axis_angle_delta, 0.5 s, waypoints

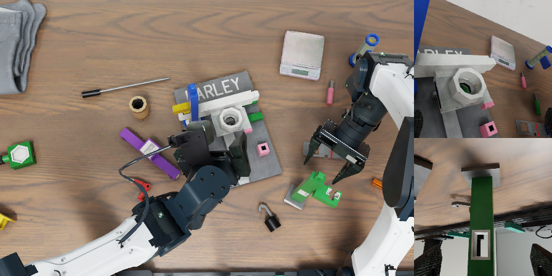R 234 -203 104, -54 43 -73, -60 -80 -2, 67. L 276 8 178, 86 -34 -39, -11 -86 50, 90. Camera 22 38 925, 33 0 -95, 0 -100 0

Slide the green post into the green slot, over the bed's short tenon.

right position: -0.5 1.7 -1.0; rotation: -0.03 0.23 0.97 8.0; gripper: 6.8
left position: -0.4 -1.5 1.5; rotation: 0.47 0.15 -0.87 12.0; gripper: 9.1
